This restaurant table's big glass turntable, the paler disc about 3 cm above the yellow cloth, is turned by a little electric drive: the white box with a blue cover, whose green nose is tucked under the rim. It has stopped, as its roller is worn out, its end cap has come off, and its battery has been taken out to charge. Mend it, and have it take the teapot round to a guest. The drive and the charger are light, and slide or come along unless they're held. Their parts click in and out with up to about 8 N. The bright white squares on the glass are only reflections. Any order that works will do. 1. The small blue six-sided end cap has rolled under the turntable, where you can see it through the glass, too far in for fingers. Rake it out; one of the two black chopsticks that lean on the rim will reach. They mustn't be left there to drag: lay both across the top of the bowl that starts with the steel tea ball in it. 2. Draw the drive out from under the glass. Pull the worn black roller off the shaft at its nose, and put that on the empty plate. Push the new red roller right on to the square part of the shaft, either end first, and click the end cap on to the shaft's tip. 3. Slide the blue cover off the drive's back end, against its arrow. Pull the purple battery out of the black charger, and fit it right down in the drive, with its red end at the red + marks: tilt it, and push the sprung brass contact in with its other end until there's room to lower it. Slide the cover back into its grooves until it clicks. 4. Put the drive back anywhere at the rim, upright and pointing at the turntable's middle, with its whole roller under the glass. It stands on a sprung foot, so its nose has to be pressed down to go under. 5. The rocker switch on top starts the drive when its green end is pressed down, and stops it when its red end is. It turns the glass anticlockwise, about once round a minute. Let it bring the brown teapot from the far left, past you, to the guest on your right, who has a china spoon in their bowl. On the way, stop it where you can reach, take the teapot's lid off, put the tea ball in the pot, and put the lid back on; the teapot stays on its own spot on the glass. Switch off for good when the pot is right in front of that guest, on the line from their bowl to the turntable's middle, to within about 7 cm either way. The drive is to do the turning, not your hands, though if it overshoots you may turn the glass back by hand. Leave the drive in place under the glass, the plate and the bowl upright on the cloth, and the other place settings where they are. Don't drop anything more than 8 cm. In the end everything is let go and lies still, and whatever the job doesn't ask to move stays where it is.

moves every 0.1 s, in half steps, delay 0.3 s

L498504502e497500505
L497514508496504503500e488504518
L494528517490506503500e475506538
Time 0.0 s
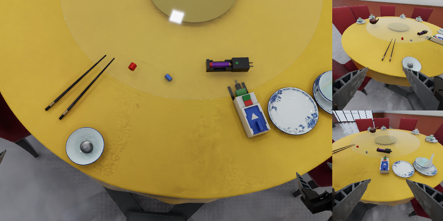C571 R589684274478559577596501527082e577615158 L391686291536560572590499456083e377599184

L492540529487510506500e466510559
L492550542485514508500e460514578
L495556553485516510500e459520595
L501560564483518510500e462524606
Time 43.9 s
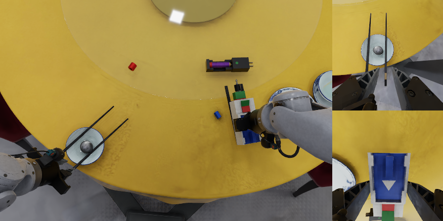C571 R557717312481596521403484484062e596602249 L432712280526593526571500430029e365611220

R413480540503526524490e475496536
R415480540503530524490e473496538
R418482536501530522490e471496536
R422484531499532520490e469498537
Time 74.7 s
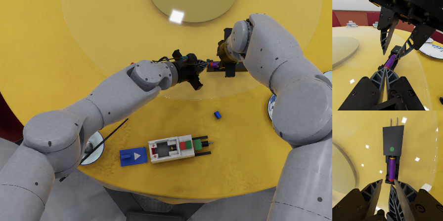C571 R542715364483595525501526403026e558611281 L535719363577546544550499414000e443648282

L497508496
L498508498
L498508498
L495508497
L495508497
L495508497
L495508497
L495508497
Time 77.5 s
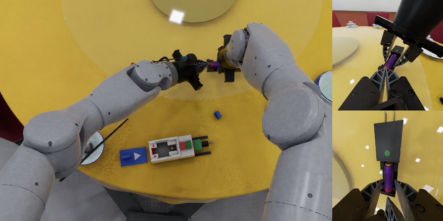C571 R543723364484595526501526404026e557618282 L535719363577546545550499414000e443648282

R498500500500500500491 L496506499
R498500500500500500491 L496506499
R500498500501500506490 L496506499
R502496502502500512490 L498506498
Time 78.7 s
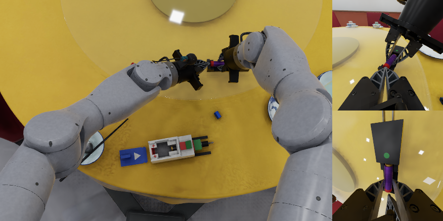C571 R544722364469591528497529404017e561620280 L535719363577546544550499414000e443648282

L498506498
L496506499
L496506499
L496508499
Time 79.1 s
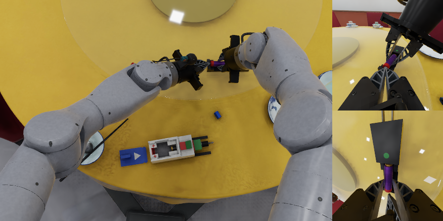C571 R544722364469590529496529404017e562620279 L535719363577546544550499414000e443648282

L496508499
L496506499
L496506499
L496506499
L496506499
R500500500503500504490 L496508499
R500498500503500508490 L496508499
R500498500503500510490 L496506499
R500498502506502511490 L496506499
R500498502506502511490 L496506499
R500496500506502511490 L496506499
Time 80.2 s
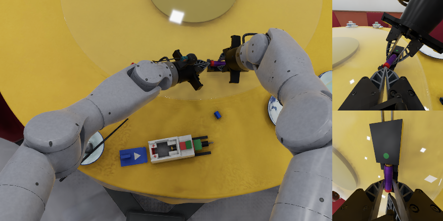C571 R544721364466589530495530405017e563620279 L536719363577546544550499414000e443648282

R500496500505502509490 L496508499
R500498500505502509490 L496508499
R500494500506500513490 L496506499
R506490499504502514490 L496506499
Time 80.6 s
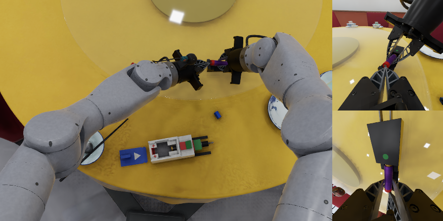C571 R544721364460585533492533406017e565621277 L535719363577546544550499414000e443648282

R510486501501504508490 L494508499
R508484501 L494508499
R506484501 L494506499
R506486501 L494506499
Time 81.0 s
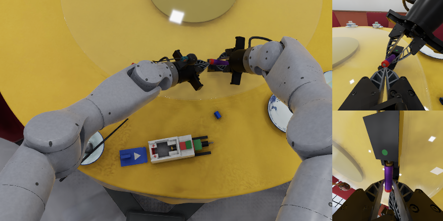C571 R543719364453580536489535407017e567622276 L536719363577546544550499414000e443648282

R506482499501498494490 L496496499
R508476499500498488490 L496484499
R504476501501500492490 L498482500
R505474503503500492490 L501470504
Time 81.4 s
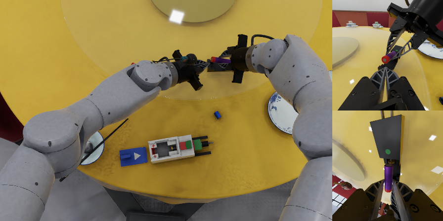C571 R544716364453581536488535407017e569619276 L535719363577546544550499414000e443648282

R508474499502500488490 L505460505
R502476502501500492490 L505462507
R498488502 L507474509
L507482507
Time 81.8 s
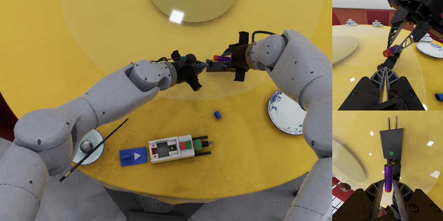C571 R545712363460584537491536407018e571613275 L534717361576548544550499414000e439647283

L507484507
L507484507
L505484507
L505486505
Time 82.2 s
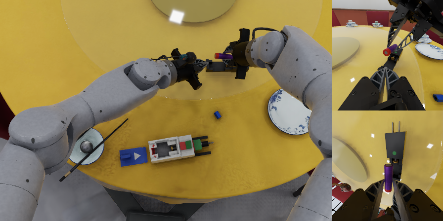C571 R545709364462585537491537407018e571610275 L534715362576548544550499414000e437646284

L503492504
L502496502
hold
hold
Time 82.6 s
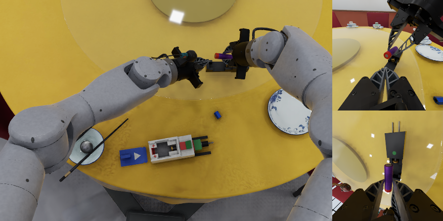C571 R545710364462585537491537407018e571610275 L535714362576547544550499414000e437646284

hold
L495502497e492500499
L482510484502504502500e475504497
L463524467503508504500e453508494
L444538447501510506500e432512487
L431544427499514506500e414512480
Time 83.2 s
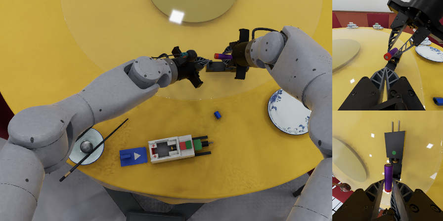C571 R545710364462585537492536407018e571610275 L534713362577547544550500413000e436646284

L420544406499518504500e401508473
L412540389499518504500e392502465
L408534373497520505500e387496455
L410522363496520503500e390490447
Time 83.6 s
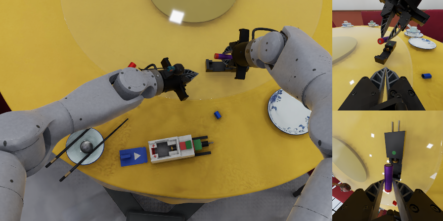C571 R545710364462585537492536407018e571610275 L524719351579548538542503409000e422647281

L414510359496520501500e393482442
L424498357496518499500e403476439
L433486366496516499500e415470439
L446480376496514499500e428468443
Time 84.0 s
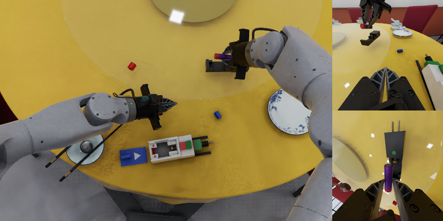C571 R545710364462585537492536407018e571610275 L507723327583550526529503404000e401646273

L457478395496512499500e443470451
L471480419498508498500e458476461
L483488450e476484475
L493496477e490494489
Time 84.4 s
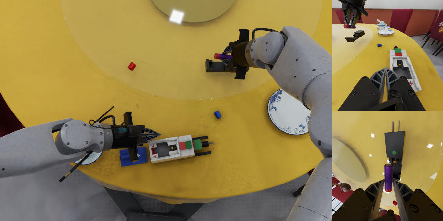C571 R545710364462585537492536407018e571610275 L495720302586549516518501402000e385640262

L497502490
L499502494
L499502494
L499502494
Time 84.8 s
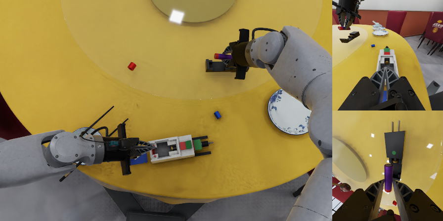C571 R545710364462585537492536407018e571610275 L492717294586548514516501401000e380637258

L499502496
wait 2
L500502498498502500540
L500500498498502500540
L498500502500500500540
L498500502500500500540
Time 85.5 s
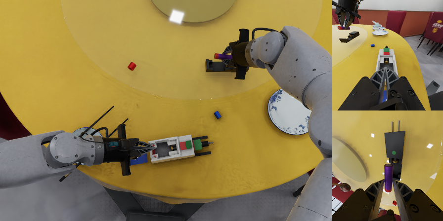C571 R545710364462585537492536407018e571610275 L492717293586548513515500401005e380637257

L500500500500500500539
L500500500500500500524
L500500502500500500508
hold
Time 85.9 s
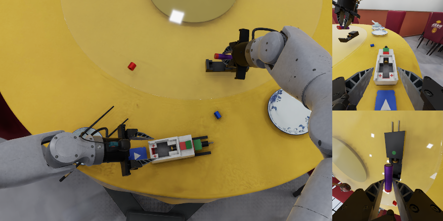C571 R545710364462585537492536407018e571610275 L492717293586549513515500401065e380637257

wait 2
L500508500
L500516500
L499520496
L499518496
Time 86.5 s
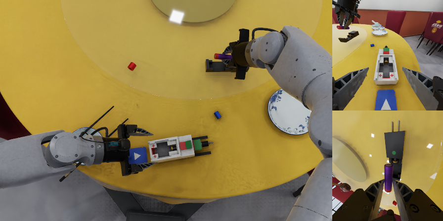C571 R545710364462585537492536407018e571610275 L492718294586549513515500401081e380638258

L500516498
L500514498
L499514496
L499514496
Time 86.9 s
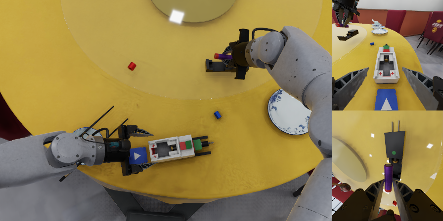C571 R545710364462585537492536407018e571610275 L492720294586549513515500401081e382639258

L500514498
L500512498
L500508498
L499508496
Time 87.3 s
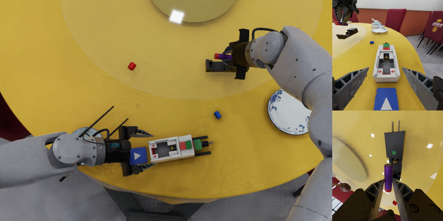C571 R545710364462585537492536407018e571610275 L492723294586549513515500401081e382640258

L499510496
L499510496
L500510498
L500510498
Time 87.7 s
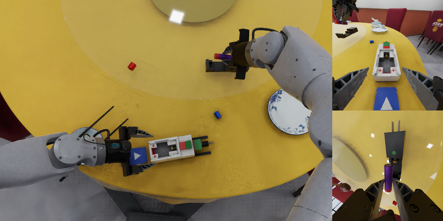C571 R545710364462585537492536407018e571610275 L492724294586549513515500401081e383641259

L500510498
L500510498
L500510498
L499510496
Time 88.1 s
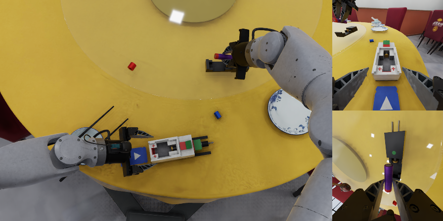C571 R545710364462585537492536407018e571610275 L492726294586549513515500401081e384642259

L499506496
L499504496
hold
hold
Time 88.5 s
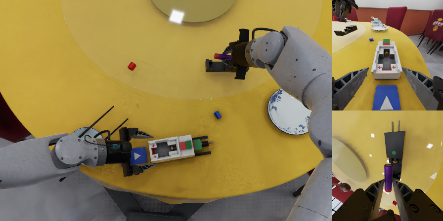C571 R545710364462585537492536407018e571610275 L492727294586549513515500401081e384642259

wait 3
L500500500500500500468
L500500500500500500468
L500500500500500500480
L500500500500500500488
L500500500500500500488
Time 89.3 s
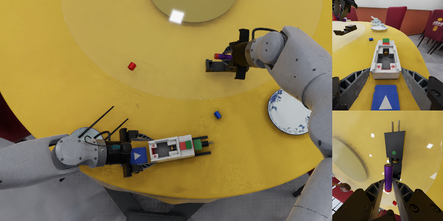C571 R545710364462585537492536407018e571610275 L491727293586549513515500401065e384643259

L500500500500500500488
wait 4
R493502495e500500500
R473508482496498503490e500498500
R446516463490498503490e500494500
R420520445484498504490e500490500
R396520422483496506490e500486500
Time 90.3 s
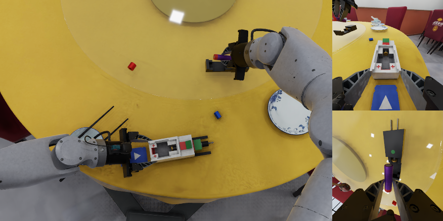C571 R544710363462585536492536407018e571610275 L491727293586549513515500401062e384643259

R384516403480494505490e500482500
R379512382478490503490e500482500
R379504369480488503490e502482498
R389496358480486499490e502482498
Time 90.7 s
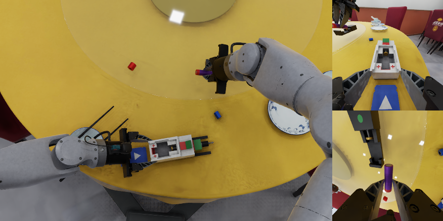C571 R528715349459588526493525403018e571608275 L491727293586549513515500401062e384643259

R403488354481484497490e502480498
R418480360483482496490e500482498
R437478369485482496490e502484498
R455478391490484497490e502486498
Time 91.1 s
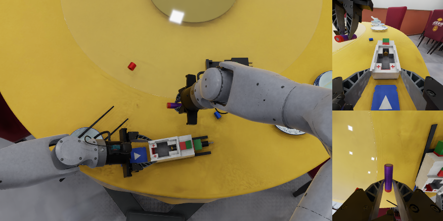C571 R505717322459591509501510401018e571605275 L491727293586549513515500401062e384643259

R470482417494488497490e502488498
R483486452498494498490e502492498
R492492483e502496500
hold
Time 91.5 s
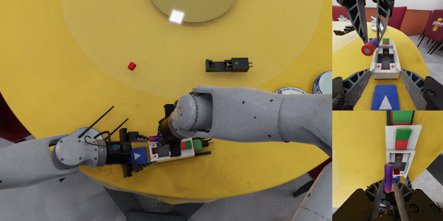C571 R494714298462592495513500401018e571602275 L491727293586549513515500401062e384643259

hold
hold
hold
hold
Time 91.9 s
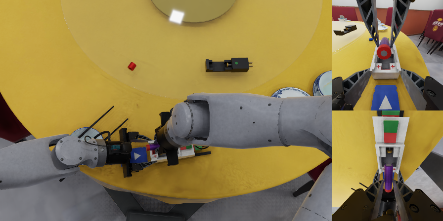C571 R492712293462592494515499401018e571601275 L491727293586549513515500401062e384643259

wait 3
R502512498499500496490
R504524497
R501524494499498496490
R503526494499498496490
R503528494501500494490
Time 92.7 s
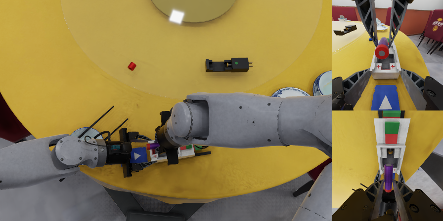C571 R493713294463593495514500401018e571602275 L491727293586549513515500401062e384643259

R503526494
R501524494
R504524497
R504524497
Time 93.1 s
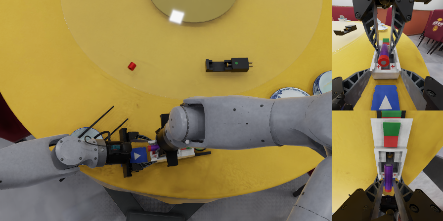C571 R493718293466594495514500401018e569604277 L491727293586549513515500401062e384643259

R504522497
R508516497
R510510499
R512506500
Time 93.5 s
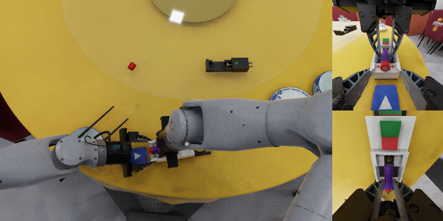C571 R494722293466594495514500401018e568606277 L491727293586549513515500401062e384643259

R514504500
R516502500
R518504500
R514504500
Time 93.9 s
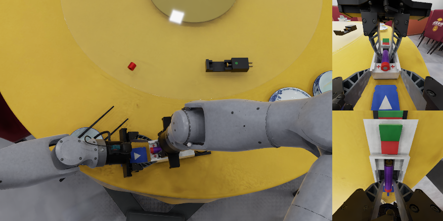C571 R495723293466594495514500401018e568607277 L492727293586549513515500401062e384643259

R510506499501500492490
R508510499502500484490
R502510498501498482490
R500510498501498482490
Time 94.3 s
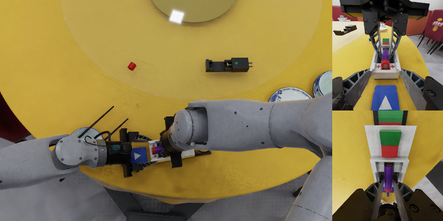C571 R496723293466594495514500401018e569607277 L492727293586549513515500401062e384643259

R502510500501500482490
R502510500502500484490
R502510500503498490490
R504510499502498488490
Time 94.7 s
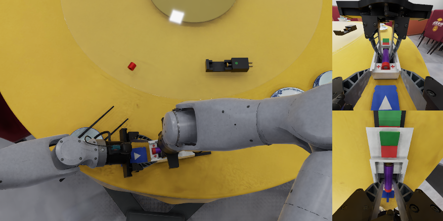C571 R496725293478597496514500401018e564607279 L492727293586548513515500401062e384643259

R504512499502500486490
R502510500500500488490
R502510500
R502510500
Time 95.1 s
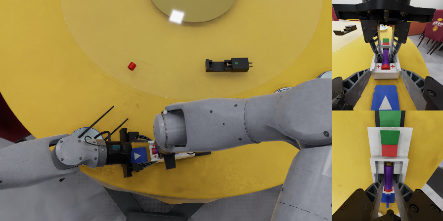C571 R496726293486599498514500401018e559607281 L492727293586548513515500401062e384643259

R502508498
R502506498
R502504498
R502504498
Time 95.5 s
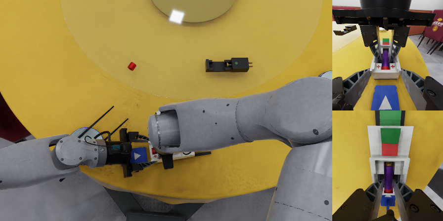C571 R496727293490599498514499401018e557608282 L492727293586549513515500401062e384643259

R502504498
R502504498
hold
hold
R502502498500500500514 L500500500500500500514
R502502498500500500509 L500500500500500500512
R500500498500500500506 L500500502500500500509
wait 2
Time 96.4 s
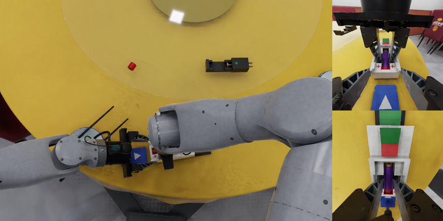C571 R497728293490600498514500401022e557608282 L491728293586549513515500401068e384642259

hold
R500488500 L494492499
R500476500 L484486498
R498476500 L483486496
R499474504 L481484497
R498470502 L479482497
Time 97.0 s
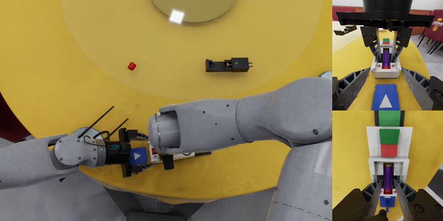C571 R497727293490600498514499401025e557608282 L490727293586549513515500401073e383642258

R499474504 L484486498
R499478504 L481492497499500510500
R501476504 L475494495497500521500
R499474504 L473492498497500523500
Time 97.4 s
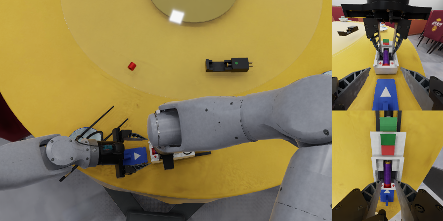C571 R497722293490600498514499401025e558604282 L486724293586549513515500401073e380639257

R499474504 L477492497499500520500
R498476502e496472499 L479494495499500518500
R499478504e494472499 L481496495497500519500
R501482506 L483496496498500516500
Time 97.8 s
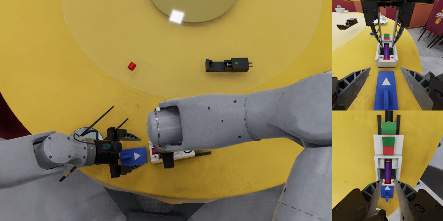C571 R497718293490600498514499401025e559601281 L481724292578561512515500401073e378635256

R499488504 L485494496498502512500
R500494502 L485496496498502512500
L486496498498500512500
L490496497499500510500
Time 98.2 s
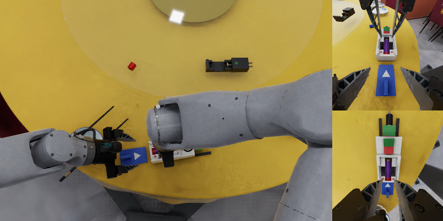C571 R497714293490600498514500401025e559598281 L477724291570571511515500401073e376631255

L490496497499500508500
L492498497499500508500
L494498497499500508500
Re492490501 L495496497499502506500
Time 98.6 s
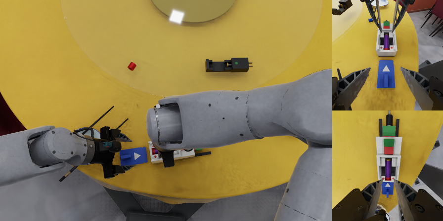C571 R497714293490600498514500401025e559597281 L474724291564577510515500401073e376630255

Re490490501 L495496497499502506500
L494498499499500506500
L494498497499500506500
L494498497499500506500
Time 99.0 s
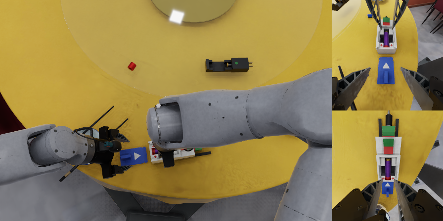C571 R497714293490599498514499401025e558596281 L472724291559580509515500401073e376629256

L494498499501500506500
L494498499499500506500
L494498497499500506500
L495496497499500506500
